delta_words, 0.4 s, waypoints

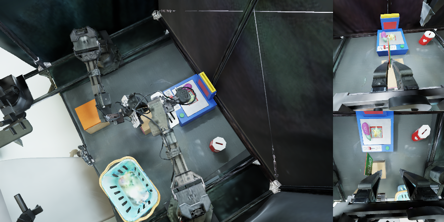R 13 924 276, 24 96 14, 50 0 -86, 51. L -81 1010 339, 76 51 41, 48 0 -88, 4. Camera 1193, 0 95 30, 100 0 0

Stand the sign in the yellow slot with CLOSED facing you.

R left 30 down 7 away 40 tipaway 0 close 1 L right 3 up 4 near 2 tipaway 3 ccw 2 tipright 5 close 4
